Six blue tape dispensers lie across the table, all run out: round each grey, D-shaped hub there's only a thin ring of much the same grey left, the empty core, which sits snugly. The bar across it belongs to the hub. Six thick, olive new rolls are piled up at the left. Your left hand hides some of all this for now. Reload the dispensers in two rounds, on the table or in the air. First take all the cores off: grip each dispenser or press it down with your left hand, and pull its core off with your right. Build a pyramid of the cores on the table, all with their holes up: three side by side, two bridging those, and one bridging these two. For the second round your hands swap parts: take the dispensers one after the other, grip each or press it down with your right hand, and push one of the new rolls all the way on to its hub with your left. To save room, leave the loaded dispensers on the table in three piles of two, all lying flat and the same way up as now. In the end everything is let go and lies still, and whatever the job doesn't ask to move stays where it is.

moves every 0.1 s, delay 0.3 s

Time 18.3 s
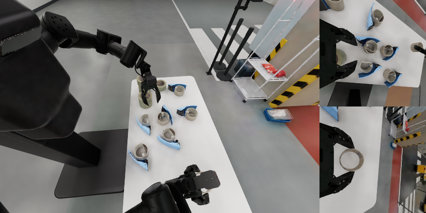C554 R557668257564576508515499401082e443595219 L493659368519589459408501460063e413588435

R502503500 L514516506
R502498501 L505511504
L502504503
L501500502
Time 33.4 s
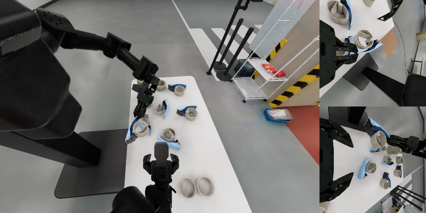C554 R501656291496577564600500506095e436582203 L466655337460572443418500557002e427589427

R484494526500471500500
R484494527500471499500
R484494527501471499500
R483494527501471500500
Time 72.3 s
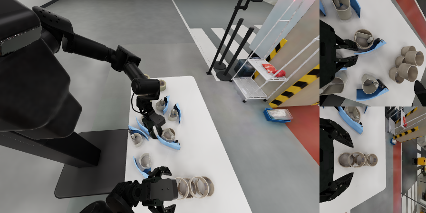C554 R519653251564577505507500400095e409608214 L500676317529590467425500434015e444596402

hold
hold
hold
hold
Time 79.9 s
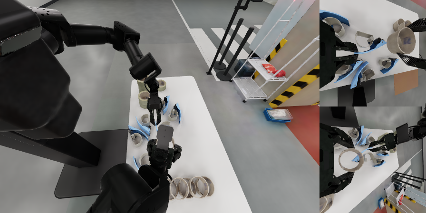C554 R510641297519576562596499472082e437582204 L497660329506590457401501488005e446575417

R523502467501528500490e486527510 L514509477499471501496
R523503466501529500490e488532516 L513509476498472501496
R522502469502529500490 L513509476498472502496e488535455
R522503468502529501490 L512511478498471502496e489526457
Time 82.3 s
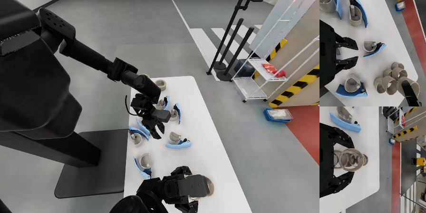C554 R539649253564576504508499400082e429604217 L503662317538590477449499414030e438605393

L483489568499531497500e475433580
L481490575500534497500e465433572
L476491579500537498500e455439562
L472491583500538499500e451448550
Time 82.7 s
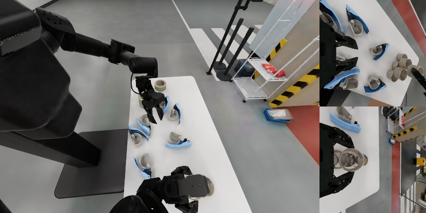C554 R539649253564576504508499400082e429604217 L500658338530587462423499436034e433591419

L470492585500538500500e453460537
L472495585501535501500e463473524
L481498572501526501500
L490498553500517500500
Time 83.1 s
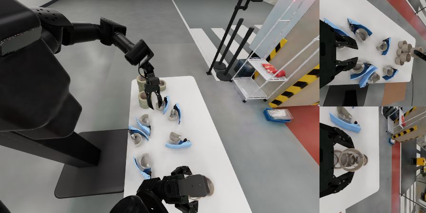C554 R539649253564576504508499400082e429604217 L495654361515585449404501473034e422573438

L494497536500509499500
L496498530500503499500
L498499515
L499501506
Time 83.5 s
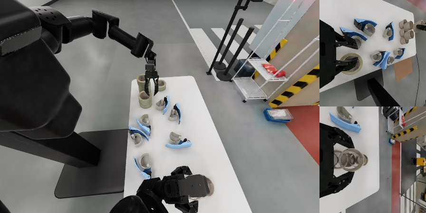C554 R539649253564576504508499400082e429604217 L487653386496585447400500508034e413567444

hold
hold
R500507499 L498510493
R500513499 L497521486500501501500
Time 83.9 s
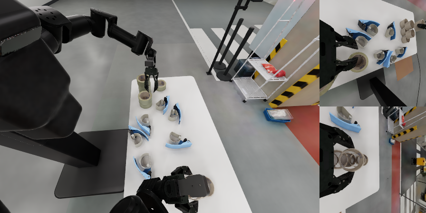C554 R539649253564576504508499400082e428604217 L487652391496585447400501509034e411566444

R497516499 L496523485
R497513500 L498518490
R498508500500500501514 L500509496501500501466
R499504500500500501513 L500503499501500501466
R499501501500500500512 L501500501500500500475
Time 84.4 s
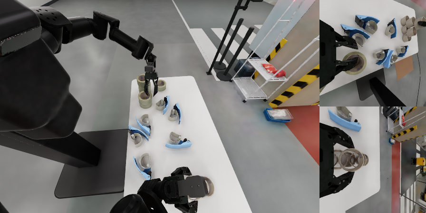C554 R540653253565576504507499400082e428604217 L486659387495585447401500510034e413569443

R500500502500500500507 L501500501500500499487
R486485501 L501500500500500499486
R473470499 L500499500500500500486
R467476516500504499500
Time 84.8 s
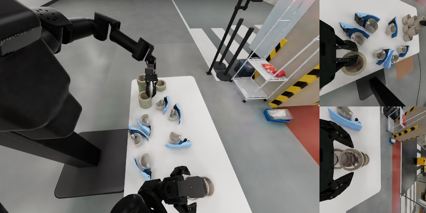C554 R539654252564577504507499400094e427605217 L486660386494585447401499510015e414570443

R465491535500509499500
R464511560503510501460
R470519563503511501460
R470523566502511501460
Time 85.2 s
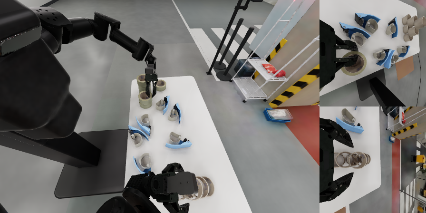C554 R529646255565576499502497400095e422608219 L486660386494585448401499510015e414570443

R470523567502511501460
R469522567502511501460
R469522565502511501469
R472521558502509502481
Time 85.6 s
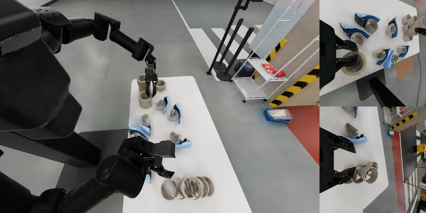C554 R518652277563576488483498401054e415619239 L486660386494585447401499510015e414570443

R475518552502508502493e492503532
R482513538501505501500e498500519
R487510529500501501500
R494505514
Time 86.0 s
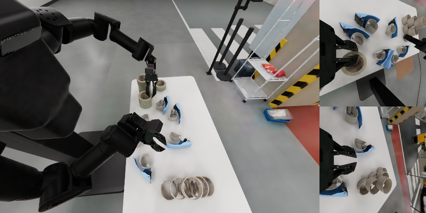C554 R508660299560577479467500405019e408624258 L486660386494585447401499510015e414570443

R498501506
hold
hold
R508510496500501499500 L500496500
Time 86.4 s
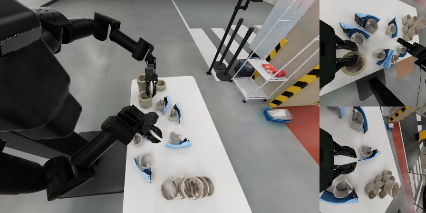C554 R504664309559578478465500406019e408624263 L486660386494585447401500510015e414569443

R515521493 L500492500
R517525490 L511484487500494500490
R518523490 L522479475500488501490
R515518492e517497488 L533483459498484502490
R511514493e517497486 L539493452498481502490
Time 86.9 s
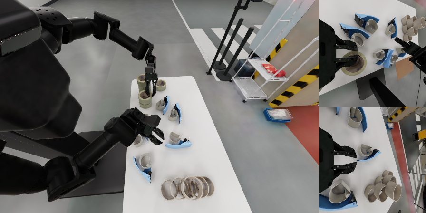C554 R507669308559577478464500407019e409624262 L486658386495585448400499508015e414569443

R507507495499500499482 L539498449498480503490
R502503499500500500482 L539498449498479503490
R500500500500500500488 L541498450498478502490
Re508498492 L541499451498478502490
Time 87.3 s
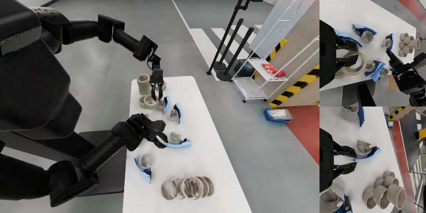C554 R512675305559577477464500407016e414623259 L500654371506584446402495482015e423572438

Re509498490 L540500452497479503490e532529457
L540500452497479503490e529531451
L537500455496480502490
L533500459496481502490
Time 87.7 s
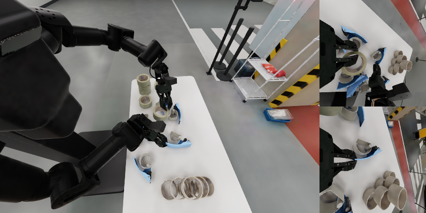C554 R512676305559577477463501407002e415623258 L516653351520583448413491452014e437579425

L527504467497485502490
Re508497492 L522506470497488502490
Re509497491 L514512482499493501490
L507517489
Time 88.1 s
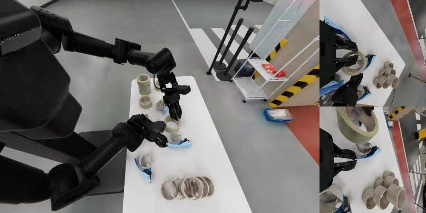C554 R513676305559577477464500407002e416623256 L531653334532582452429487431014e446589407

L503513497
L500506498
L500502499
hold
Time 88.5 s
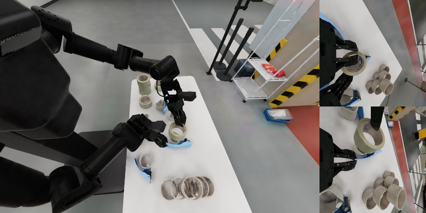C554 R513676305559577477464500407002e418622255 L536657327535582454435486425014e449592397

hold
hold
hold
hold
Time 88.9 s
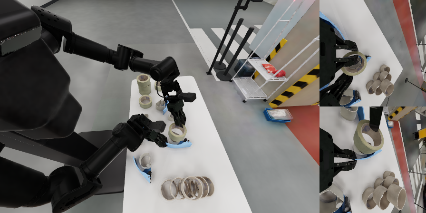C554 R513676305559577477464500407002e418622254 L536657327535582454435485425014e449592397

hold
L498503499
L496504497
L496504497
L498504497
L500505499
L499504497
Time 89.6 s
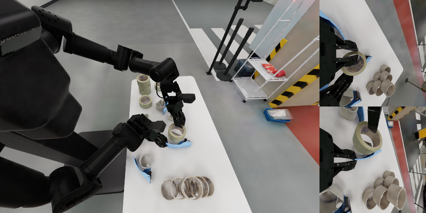C554 R513676305559577477464500407002e418622254 L535659326535582454435485425014e449593397

L497502495
L496500493
L496499493
L497501495501500500490
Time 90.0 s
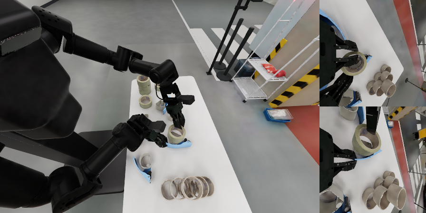C554 R513676305559577477464500407002e418622254 L535661325535582454435486425014e448594396

L499505498503500499490
L499507499503500498490
L498506500503500498490e500499502
L499503500e502497503
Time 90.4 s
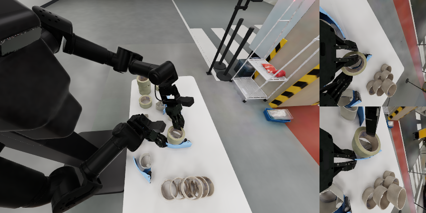C554 R513676305559577477463500407002e418622254 L534661323535582455435487425014e448594395

hold
hold
hold
hold
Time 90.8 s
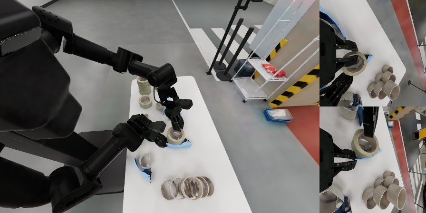C554 R513676305559577477463500407002e418622254 L533663323537583458435491425014e448594395

L499505500503500500490
L499511501505500498490
L499514500506501497490
L499515501506501497490
L500510499504500498514
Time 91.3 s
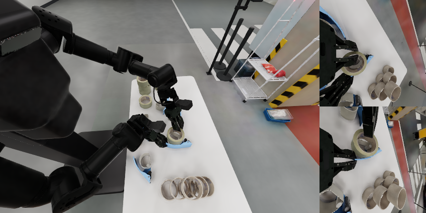C554 R513676305559577477463500407002e418622254 L533664324537584460435493424014e448594394

L500506500501500500511
L500495500500500500510
L498487498
L499489497500500500483
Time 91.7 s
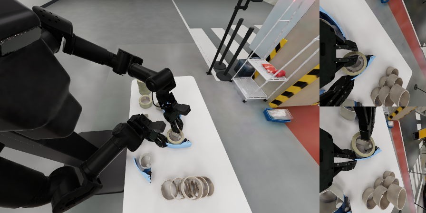C554 R513676305559577477463500407002e418622254 L534669324540585465435500424018e448596393

L501495499500500500482
L499506499500500500486
L500513500
L495512502e498501504
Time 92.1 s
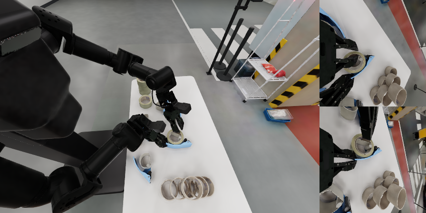C554 R513676305559577477463500407002e418622254 L533666323540585465435499424015e448595393

L490507504e497500508
L491496506
L494488504
L498489501
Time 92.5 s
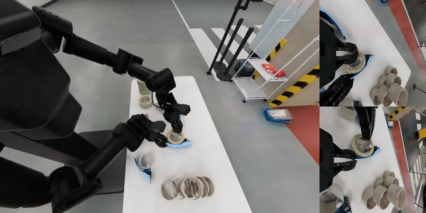C554 R513676305559577477463500407002e418622254 L533668323540584464435499424002e448595393

L501495501
L500500502
L500500502
hold
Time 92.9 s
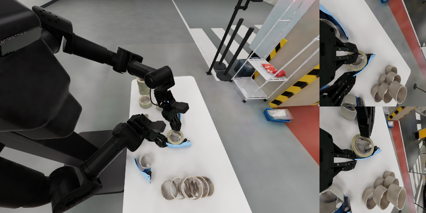C554 R513676305559577477464500407002e418622254 L531665324540585465434499424002e447595395

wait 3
L500495501500500500505
L500489500500500500505
R500496500 L490477514501500500532
R500492500 L480468528501499500532
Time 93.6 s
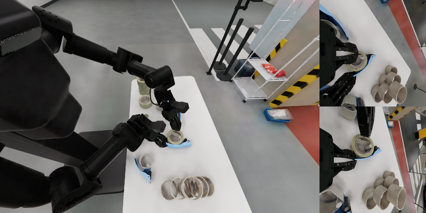C554 R513676305559577477464500407002e418622254 L531665324540585465435499424002e447595396

R505485498500489500499 L471473542501498501524
R510479495500479500499 L464482547501499501509e474494547
R520484485499475498499 L462487552501499501500e470488552
R525493483499474498499 L462488553502499501500
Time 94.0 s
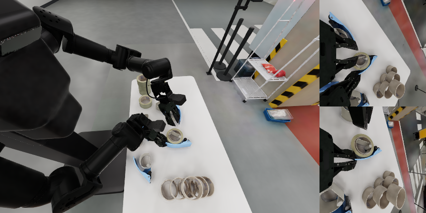C554 R512674306559578480467500406002e419621252 L525656333539586467435500424029e444594403

R520505482498477499499 L461488551502499502500
R516511485498481499499 L461487551501498502500
R508515490498490500499 L462487552501498501500e457465547
R504513493 L461488551502499501500e454456546
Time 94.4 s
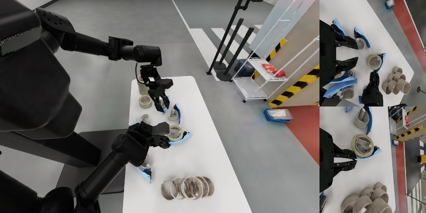C554 R518671304563578503503502400002e425616237 L509650353538587469437500423034e431589422

R501507498500500499514 L459489553503499502500
R500503499500500499510 L459488550
R483483496499500500508 L460488551502498501500
R467463493 L460489552503498502500
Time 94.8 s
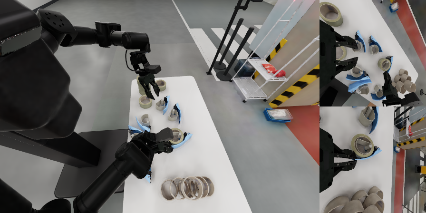C554 R521675301562578510516500401003e428612231 L493645375536589472439500421034e414575440

R480465508500488500507 L459489552502499503500
R499478522500477500507 L459490553502499502500
R516488526499474499506 L462495547502498502500
R521497527499473499500 L465499540502498503500
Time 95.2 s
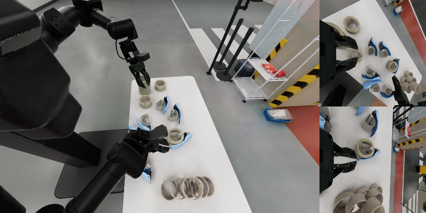C554 R513667302562578512519500402012e427611227 L478639395535590474440500420034e393550448

R523502526499473500500 L477506527
R524502526498473500500 L486513518
R524501527498473499500 L493510508
R522501529499473499500 L496504504
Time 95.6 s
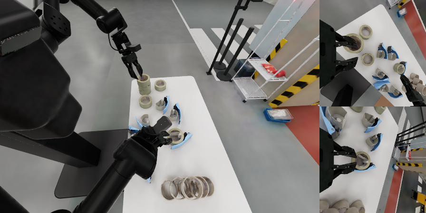C554 R517662314552577536555501417018e438604226 L464637413534591477442501419034e380526444

R522502528499474499500
R522503527498474499500
R518503522498482499500
R515503517498490499500
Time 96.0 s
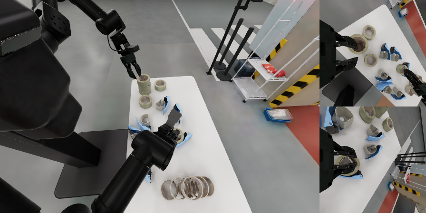C554 R525663327534577554584501445018e453593231 L462640416533591477442501419034e378524443

R507504509499496500500
R504502503
R501502498
hold
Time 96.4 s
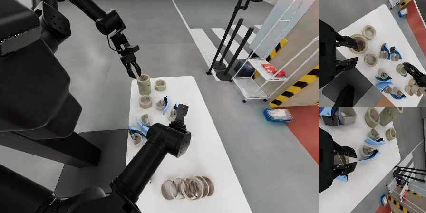C554 R532663336522577560594500466018e461587241 L462640416533591477442501419034e378524443

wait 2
R503512507 L504511498
R507523515 L507521496
R504528520 L506522494
R503527519 L505517495
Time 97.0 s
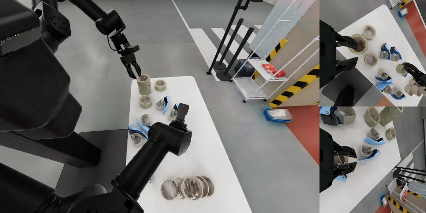C554 R533664336522577559594499466018e462587243 L462640416534591477442501419034e379525444

R502521515 L503509498499500500466
R501517512 L501503499499500500466
R500510506500500501482 L500501500500500500475
R499505502499500501482 L500501500500500500490
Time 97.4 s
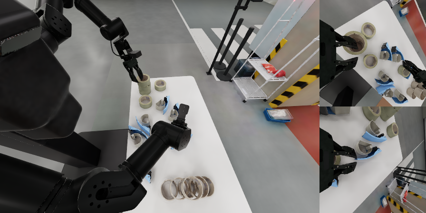C554 R536673343522577559594499466018e463589253 L464648415533591477442501419030e382531446

R499502500499500501488 L500501500500500500490
R499501500 L500501500500500500490
hold
L500500500
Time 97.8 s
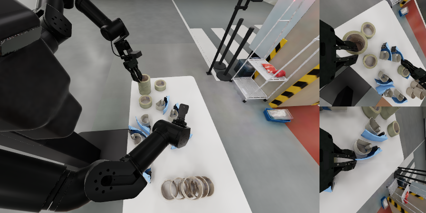C554 R536676345522578559594500466002e463590258 L465648415534591476442500419011e383532446

L500500500
hold
L500496500
L500492500
L510486487500505499490
L522481473501511498490
L534488459500517496490
L541498453500520495490
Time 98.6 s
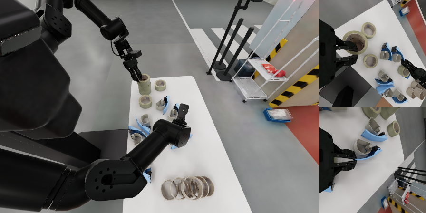C554 R536676345521578559594500466002e463590258 L464647414532592476441500419011e383533447

L540505450500520495490
L541505451500519495490
L540505451499520495490
L541504451498520495490
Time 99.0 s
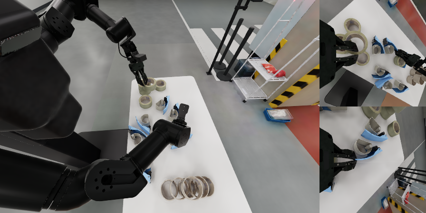C554 R536676345521578559594500466002e463590258 L477645399529591470424504436011e392548448

L539506453499519496490
L539506453499519496490
L535506457499518496490
L532506463499516496490
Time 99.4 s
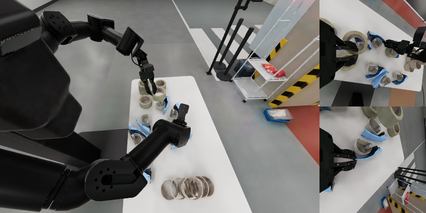C554 R536676345521578559594500466002e463590258 L492649380525589462409508460011e407573443

L527507471499513497490
L523508476499510498490e522514479
L515511486500505499490e513513484
L509513491
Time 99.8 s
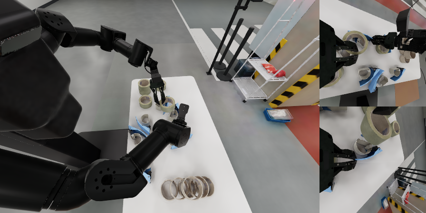C554 R536676345521578559594500466002e463590258 L505653363519587455402512484011e422583434

L504508498
L502501499
L502497500
L502497499
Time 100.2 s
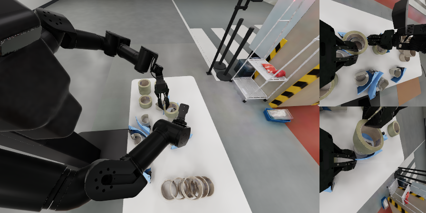C554 R536676345521578559594500466002e463590258 L510658357516587454401513490011e427587428

L501497500
L501497500
L501498500
hold
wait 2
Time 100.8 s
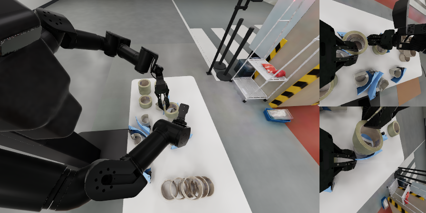C554 R536676345521578559594500466002e463590258 L510658357517587454401514490011e427588428

L501502501499500499490
L502504502
L500508503
L499509501
L501507499
L503504497
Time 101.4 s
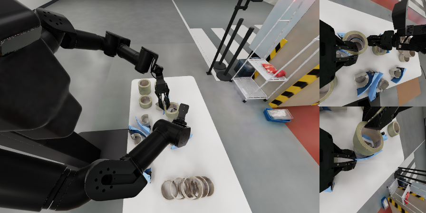C554 R536676345521578559594500466002e463590258 L511658357518586453402515490011e427588428

L506502496
L506501496
L503504498500500502490
L500507499501500503490
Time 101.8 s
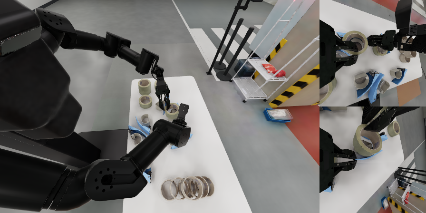C554 R536676345521578559594500466002e463590258 L512660357518587453402515490011e427588427

L499510500502500504490
L498512500502500504490
L500500500500500500490
L500500500
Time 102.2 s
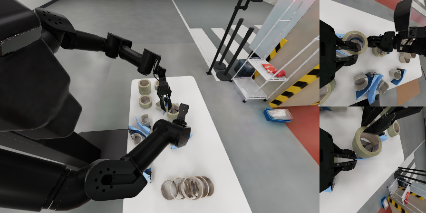C554 R536676345521578559594500466002e463590258 L514659356516587453401513490011e430589425

hold
L499501498
L499501499
L499501499
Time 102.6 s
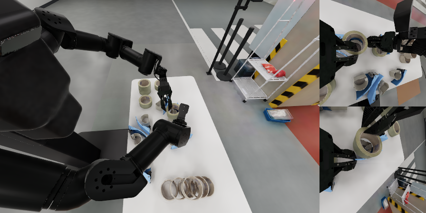C554 R536676345521578559594500466002e463590258 L515659356515587454401512491011e431588425

L499499499
L499496499
L497496500
L495498503499500500490
L493501504498500499490
L492503504
L491502503498500499490
